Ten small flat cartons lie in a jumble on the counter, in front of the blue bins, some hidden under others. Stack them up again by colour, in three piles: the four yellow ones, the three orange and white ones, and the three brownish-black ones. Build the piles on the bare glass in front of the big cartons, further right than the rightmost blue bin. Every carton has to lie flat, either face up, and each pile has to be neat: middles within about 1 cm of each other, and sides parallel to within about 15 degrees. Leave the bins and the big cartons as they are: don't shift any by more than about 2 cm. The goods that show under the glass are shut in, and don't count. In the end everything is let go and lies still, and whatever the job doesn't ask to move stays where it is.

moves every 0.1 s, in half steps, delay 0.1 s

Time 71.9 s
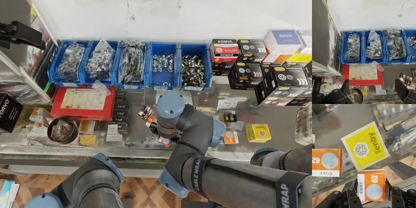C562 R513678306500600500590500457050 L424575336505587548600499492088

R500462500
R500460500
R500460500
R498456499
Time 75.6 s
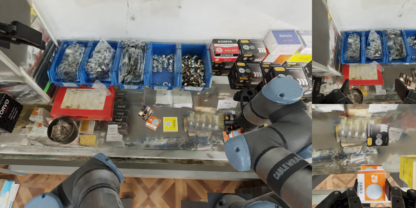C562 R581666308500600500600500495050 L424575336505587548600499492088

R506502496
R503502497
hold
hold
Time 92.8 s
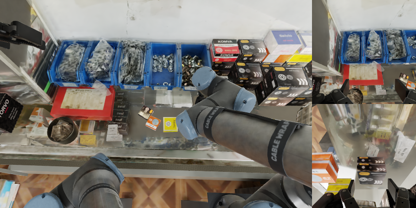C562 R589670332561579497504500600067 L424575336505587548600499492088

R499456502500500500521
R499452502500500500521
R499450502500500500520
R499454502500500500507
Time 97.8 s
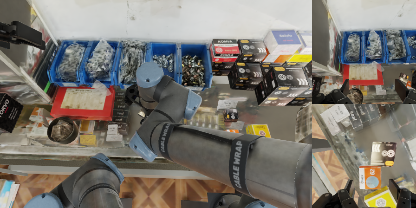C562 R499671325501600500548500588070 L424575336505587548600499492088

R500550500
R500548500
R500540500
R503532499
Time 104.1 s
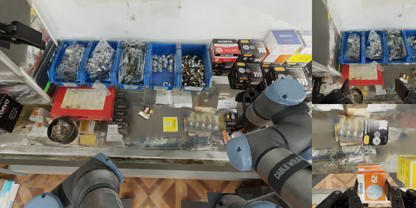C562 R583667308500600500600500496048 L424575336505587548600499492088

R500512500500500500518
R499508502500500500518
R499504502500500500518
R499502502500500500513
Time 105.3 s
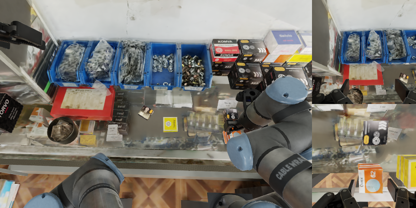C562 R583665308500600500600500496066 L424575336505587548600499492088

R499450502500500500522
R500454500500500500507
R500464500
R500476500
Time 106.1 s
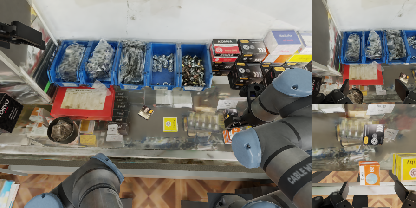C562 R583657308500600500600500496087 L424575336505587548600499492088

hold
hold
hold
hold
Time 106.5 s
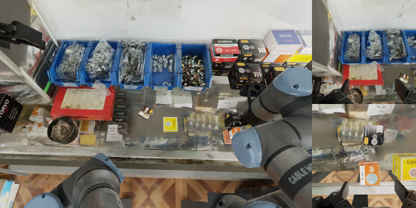C562 R583657308500600500600500496087 L424575336505587548600499492088

hold
R486502510
R447504533
R386508564
R316514591500496500500
R249524600
R285522577
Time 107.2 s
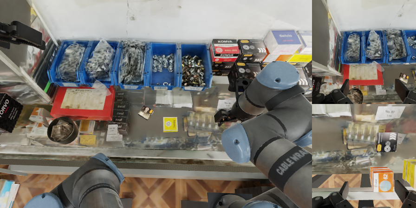C562 R571658315500600500600500496087 L424575336505587548600499492088

R253530560
R240538537500496500500
R292532520
R297534505
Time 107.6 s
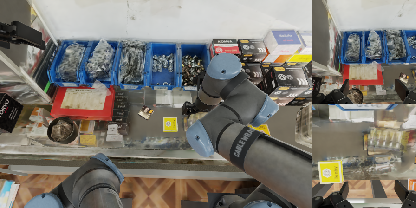C562 R542661323500600500600500498087 L424575336505587548600499492088

R339530495
R387522494
R427514494
R461508496
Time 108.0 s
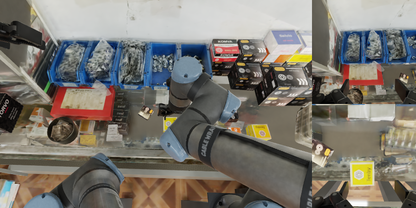C562 R522664324500600500600500498087 L424575336505587548600499492088

R482504497
R492502499
R496502500
hold
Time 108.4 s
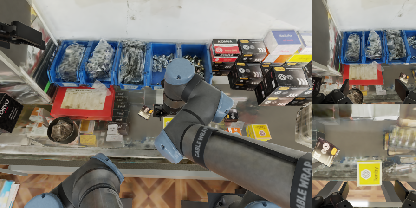C562 R518665323500600500600500498087 L424575336505587548600499492088

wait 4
R502510501
R502522501
R503534499
R503544499
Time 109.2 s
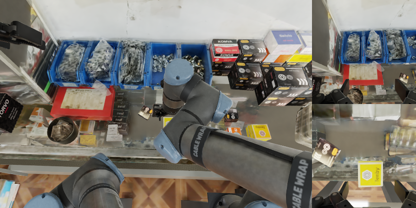C562 R518666324500600500600500499087 L424575336505587548600499492088

R503548499
R503548499
R503550499
R503550499
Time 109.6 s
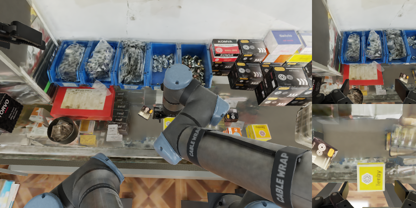C562 R518671324500600500600500499087 L424575336505587548600499492088

R503550499
R503550499
R503542499
R503534497
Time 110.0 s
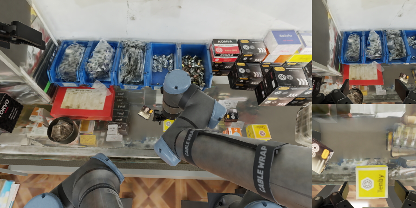C562 R518677324500600500600500499087 L424575336505587548600499492088

R503522497500500500460
R503512497500500500460
R503504499500500500460
hold
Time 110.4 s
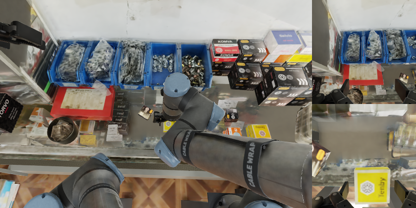C562 R518680324500600500600500499080 L424575336505587548600499492088

R501498498500500500460
R501496498500500500460
R501484498500500500460
R501472498500500500460
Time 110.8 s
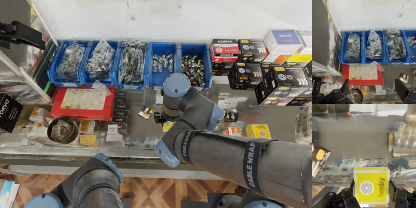C562 R518680323500600500600500499062 L424575336505587548600499492088

R500462500
R500454500
R500460500
R500458500
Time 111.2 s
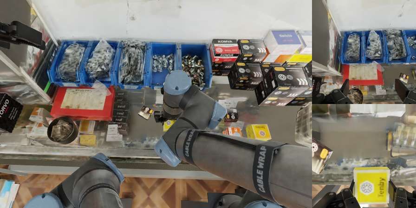C562 R518676323500600500600500499062 L424575336505587548600499492088

R500458500
R500454500
R500452500
R500458500
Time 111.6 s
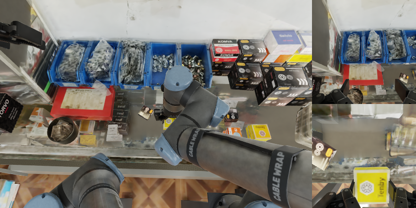C562 R518671323500600500600500499062 L424575336505587548600499492088

R500470500
R500482500
R500490500
R500494500
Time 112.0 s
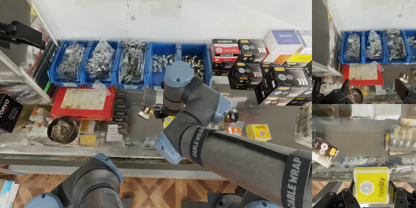C562 R518668323500600500600500499062 L424575336505587548600499492088

hold
hold
hold
hold
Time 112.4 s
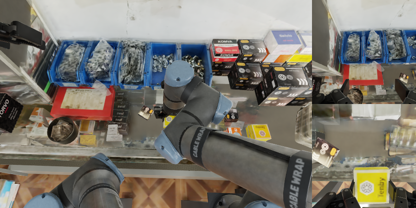C562 R518667323500600500600500499062 L424575336505587548600499492088

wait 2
R509500504
R538496512
R582492527
R636486536
R688482541
R735478535501502498490
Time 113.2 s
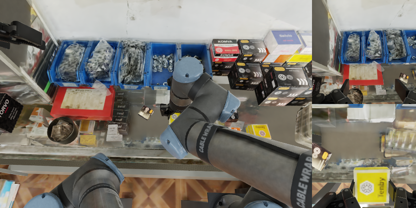C562 R526666326500600500600500499062 L424575336505587548600499492088

R771474519
R717480507
R732480487498502499490
R740480465
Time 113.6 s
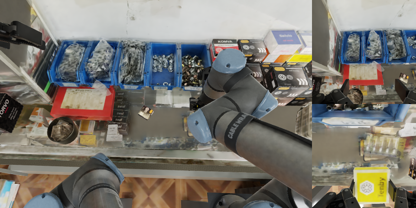C562 R555663330500600500600500498062 L424575336505587548600499492088

R756478441498504499490
R703482444
R697484427
R681486417
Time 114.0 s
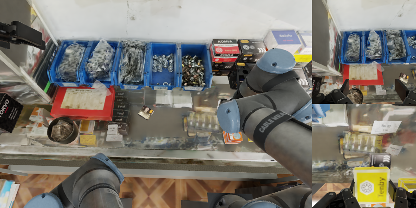C562 R583660326500600500600500497062 L424575336505587548600499492088

R671486409
R650488409
R614492425
R574496447
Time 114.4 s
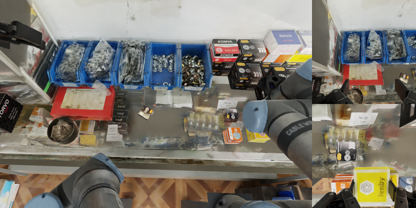C562 R603658316500600500600500496062 L424575336505587548600499492088

R542498467
R522500481
R511500489
R505502493
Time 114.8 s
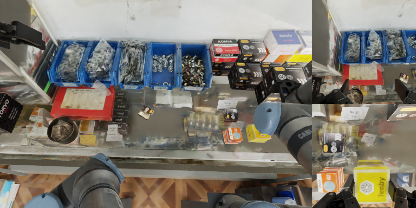C562 R610658311500600500600500496062 L424575336505587548600499492088

R501502496
hold
hold
hold
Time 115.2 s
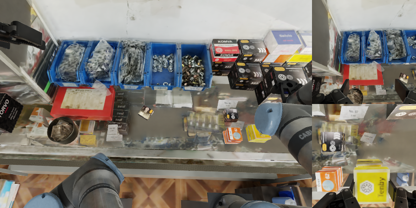C562 R610658310500600500600500496062 L424575336505587548600499492088

hold
R500512500
R500524500
R499536502
R499542502
R499534502
R499528502
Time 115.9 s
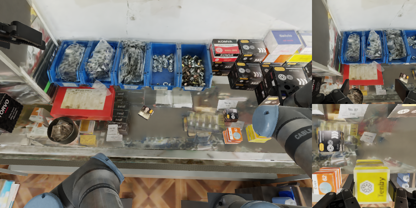C562 R610662310500600500600500496062 L424575336505587548600499492088

R500524500
R500518500500502500518
R500512500500502500518
R499508502500502500518
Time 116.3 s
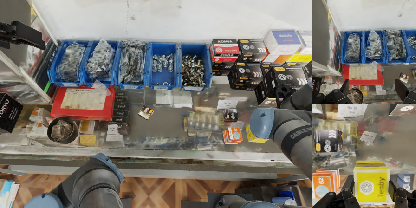C562 R610665310500600500600500496062 L424575336505587548600499492088

R499504502500500500518
R499502502502500501513
hold
R500488500
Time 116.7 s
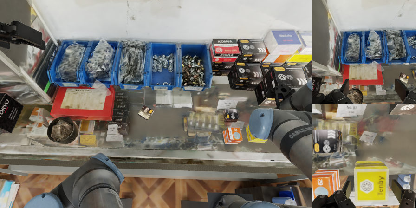C562 R610665310500600500600500495079 L424575336505587548600499492088

R500476500
R500464500
R502462501
R501458503500500500508
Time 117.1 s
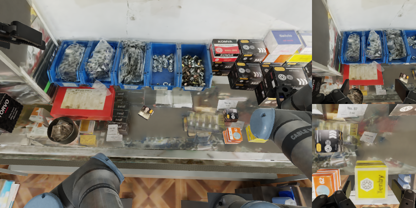C562 R610663310500600500600500495079 L424575336505587548600499492088

R502456501500500500508
R500454500500500500508
R500450500500500500508
R500454500
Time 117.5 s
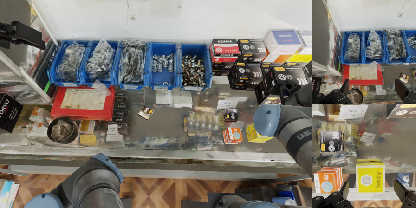C562 R610659310500600500600500495087 L424575336505587548600499492088

R500464500
R499476502
R499486502
R499492502
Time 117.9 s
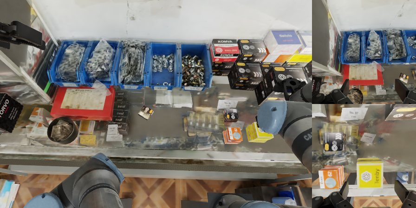C562 R610654310500600500600500495087 L424575336505587548600499492088

R499494502
R500496500
R500496500
hold
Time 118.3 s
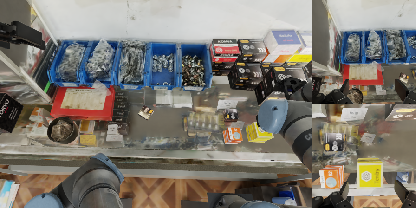C562 R610654310500600500600500495087 L424575336505587548600499492088

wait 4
R494502511500496500500
R472504534503488499500
R435508570506476500500
R386512609511460500500
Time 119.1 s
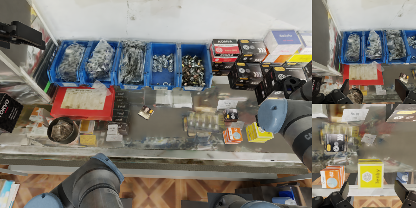C562 R609654312500600500600500497087 L424575336505587548600499492088

R331518641516446502500
R273524660520432503500
R306520628516444504500
R263524622518438504500
